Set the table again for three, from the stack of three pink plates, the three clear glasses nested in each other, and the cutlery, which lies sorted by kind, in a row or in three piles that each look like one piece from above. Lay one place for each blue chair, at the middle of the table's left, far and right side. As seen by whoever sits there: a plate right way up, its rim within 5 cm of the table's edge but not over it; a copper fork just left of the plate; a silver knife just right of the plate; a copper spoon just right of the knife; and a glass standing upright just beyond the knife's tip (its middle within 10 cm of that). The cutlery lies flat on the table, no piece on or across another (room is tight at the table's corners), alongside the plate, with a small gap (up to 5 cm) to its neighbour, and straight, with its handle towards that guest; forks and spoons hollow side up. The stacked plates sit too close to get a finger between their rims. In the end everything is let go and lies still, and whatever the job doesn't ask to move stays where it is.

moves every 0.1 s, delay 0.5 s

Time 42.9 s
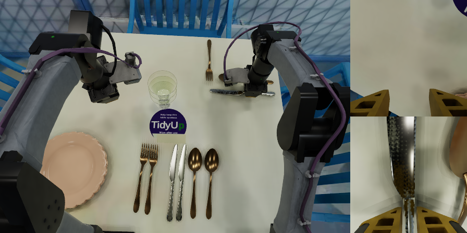C567 R563676345499600498507502600010 L453640329501597525535523409034

R500496501
R500496500
R500496500
R500497500
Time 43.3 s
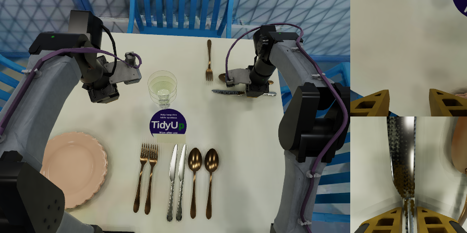C567 R564677345499600499506501600010 L453640329501597525535523409034

R500497500
R500497500
R499496501
R499496501
R499496501
R500496501500500500514
R499496501500500500511
R499496501500500500508
R499496501
R499497501
R499497501
R499490495498500500500
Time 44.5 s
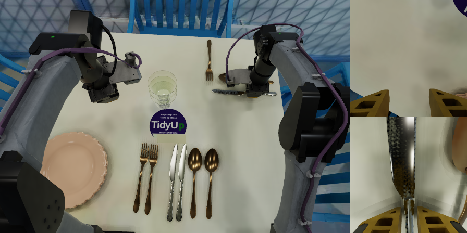C567 R565677345500600499506501600016 L453640329501597525535523409034

R499484489495500501500
R499470490495502501510
R499457494497504501510
R489452494501514501512
R479456488503524502507
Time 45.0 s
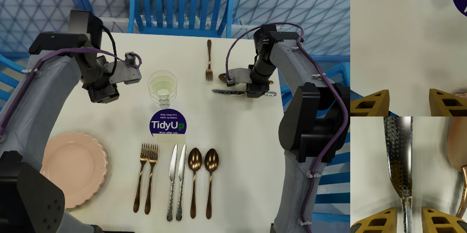C567 R565676346500600500506500600020 L453640329501597525535523409034

R463471470502536503506
R448483458502543505500
R439495449501547506500
R438501453503549506500
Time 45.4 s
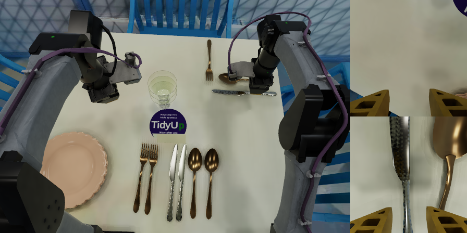C567 R565666347500600500507500600031 L453640329501597525535523409034

R440504454504551506500
R441504454504552506500
R441503454505553505506
R441502454505553505506
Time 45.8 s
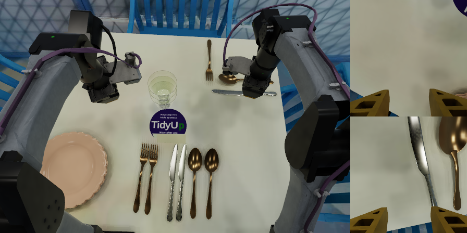C567 R555655335500600501536499593038 L453640329501597525535523409034

R443503453505553504506
R445503452505554503500
R447504452505552502500
R449504451505551501500
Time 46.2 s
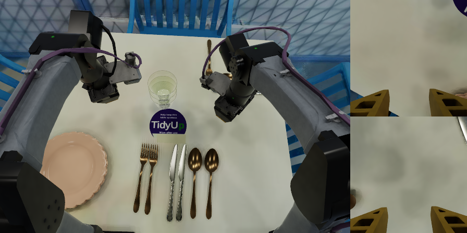C567 R536654315499600502571499570040 L453640329501597525535523409034

R455505457505544501500
R461505463504537500500
R474506476504526500500
R482506485503516500500
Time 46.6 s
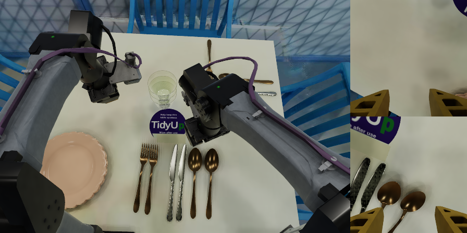C567 R517652296499600505594500534047 L453640329501597525535523409034

R492506496503510499500
R497506501502507499500
R499506504502505499500
R498506503502503499500
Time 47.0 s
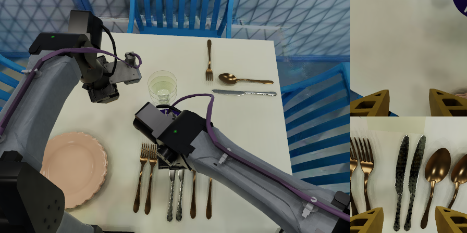C567 R500651280499600508600500502047 L453640329501597525535523409034

R498506503502502499500
R498506503
R498506503
R498506503
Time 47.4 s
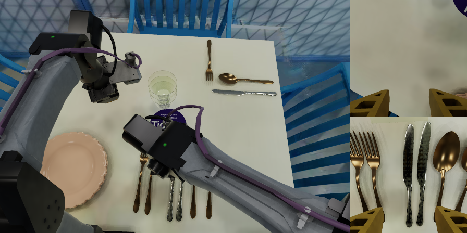C567 R498651277500600509600501493047 L453640329501597525535523409034

R498506502
R499506501
R500505499
R501504499
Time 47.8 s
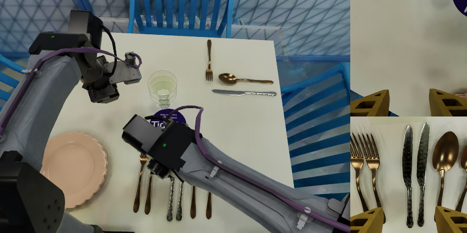C567 R498651277500599510600501491047 L453640329501597525535523409034

R502503499
R502502499
R502502499
R502502499
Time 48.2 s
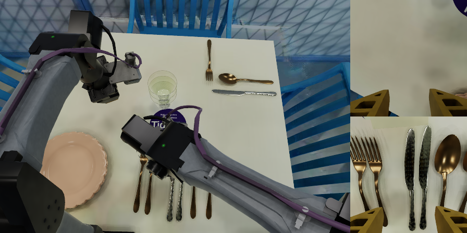C567 R497651278500599512600501491047 L453640329501597525535523409034

R502502498
R502501499
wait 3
R497505498499500502500
R493509496499501503500
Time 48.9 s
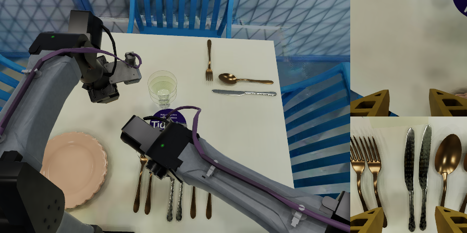C567 R497652277501599511600500491047 L453640329501597525535523409034

R491522488497501504489
R488531480495501506489
R488540473493501506482
R487542471492501506487
R488537478494501506490
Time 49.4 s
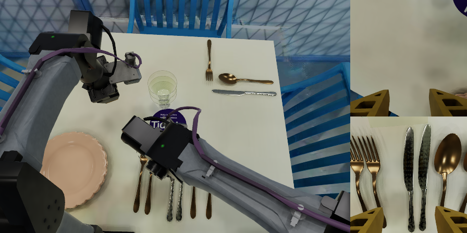C567 R497653277501599511600500491047 L453640329501597525535523409034

R489533484495501505500
R492524490496501504500
R494518493496501503500
R495510494497501503500
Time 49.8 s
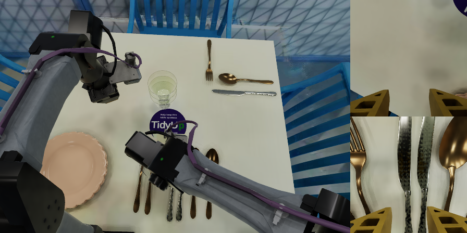C567 R498664271502600507600499491027 L453640329501597525535523409034

R494504495497501503500
R496502495497501502500
R495501495497501502500
R495500495497501502500
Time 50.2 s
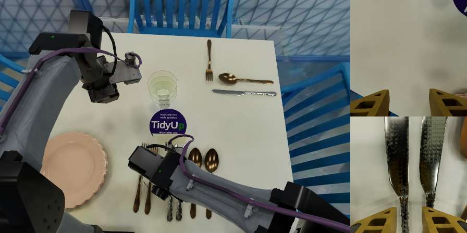C567 R498675266502600503600498492020 L453640329501597525535523409034

R495500495497501502500
R496500495498501502500
R496499497
R497499498
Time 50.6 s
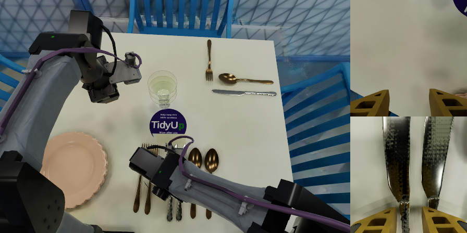C567 R498676266502600503600498491020 L453640329501597525535523409034

R498499499
hold
hold
hold
hold
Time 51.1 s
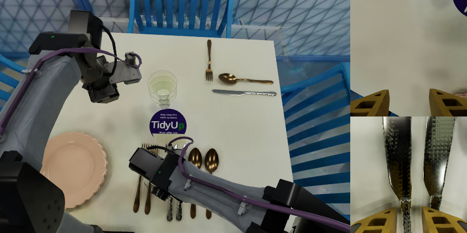C567 R497677265501600501600499490020 L453640329501597525535523409034

R500499501500500500480
R500499501500500500480
R500499501500500500492
R500499501500500500492
R500499501500500500492
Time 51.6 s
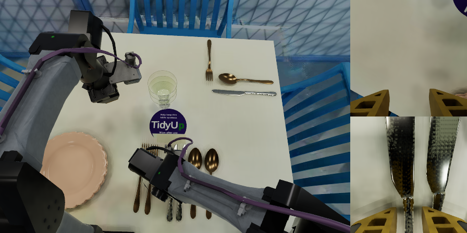C567 R497677265500600501600500491020 L453640329501597525535523409034

hold
R504491497499499498492
R509483494497498495492
R511464496497493495492
R510447500497488497492
R522442514499473500492
R536443527500460503492
R558459539500451501492
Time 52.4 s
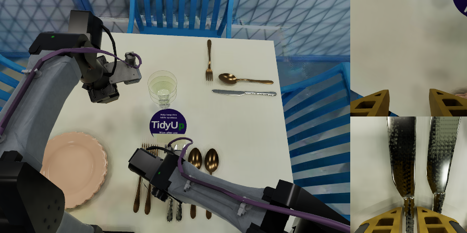C567 R497676265501600500600499491010 L453640329501597525535523409034

R567472544500444500492
R570483546500441500492
R570488545501440500492
R567494545502444500492
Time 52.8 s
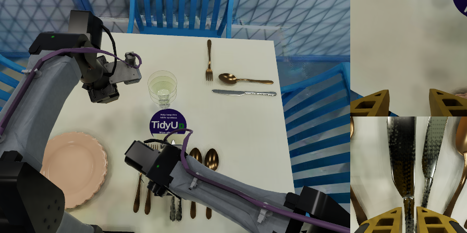C567 R499665267501600499600499504010 L453640329501597525535523409034

R563499546504447500492
R550511543505458500492
R539524542506468500492
R521534530505479500492
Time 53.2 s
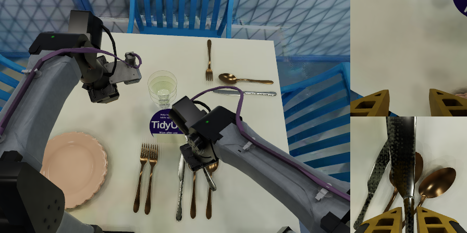C567 R520659285500600500590500544010 L453640329501597525535523409034

R510537520505488500492
R504535505501493500492
R504532496498497499492
R504520497
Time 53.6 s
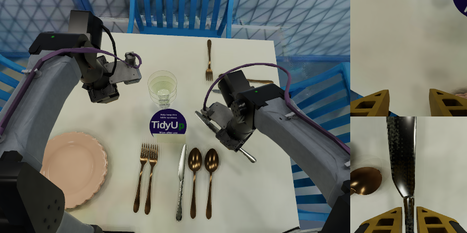C567 R540661298499600500567501574010 L453640329501597525535523409034

R504511499
R503505501
R503504500
R504504499
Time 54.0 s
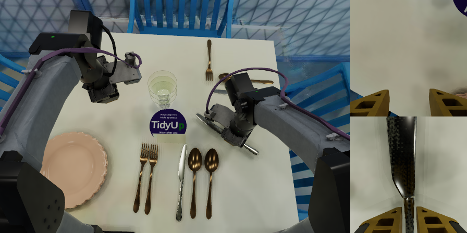C567 R544672302499600500558500581010 L453640329501597525535523409034

R504504498
R504503498
R503502499
R502501500
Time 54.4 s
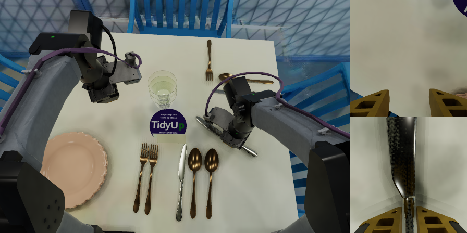C567 R544675302499600500558501581010 L453640329501597525535523409034

hold
hold
hold
R501500499500500500514 L505496495498502498500
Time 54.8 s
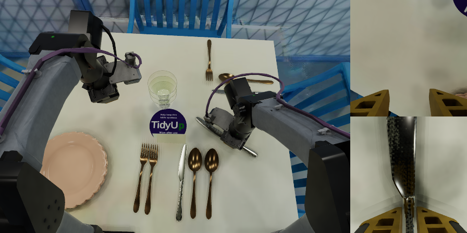C567 R544676302499600499557501582010 L453640329501597525535523409034

R500500499500500500511 L511492489496505497500
R501493495498500499512 L526479485495511493500
R502486491495500499500 L541466482495516490500
R501469490495502499509 L563458481496524485505
R500453491495504500508 L576460478494529483505
